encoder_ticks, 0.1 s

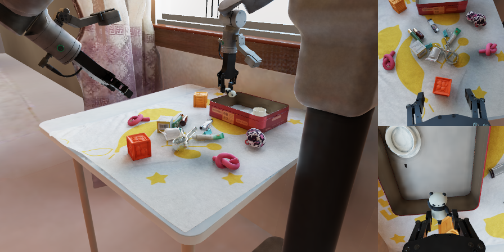R joints 95 27 -127 -78 -16 -31 47, 461 -157 97, 5 -1 -100, 3 100 -1, 35. L joints -69 76 85 -78 -42 -9 -78, 383 327 199, 1 -71 -71, -100 -2 1, 72. Camera -225 623 384, 70 -60 -40, -65 -76 0
3129,2352,602,1161,1867,1693,2578,35,1259,2914,3013,1158,1565,1950,1162,72

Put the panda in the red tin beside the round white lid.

3118,2355,601,1154,1879,1734,2588,25,1259,2914,3013,1158,1565,1950,1162,72
